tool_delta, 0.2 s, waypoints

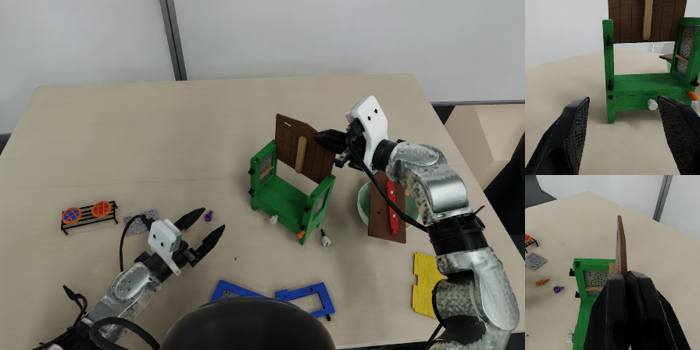R 110 420 421, -74 27 62, 64 -2 77, 4. L -81 546 331, 67 -9 74, 74 1 -67, 49. Camera 671, 2 78 63, 100 -2 0

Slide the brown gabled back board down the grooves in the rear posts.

R491501503499500501496 L500500500500500500501
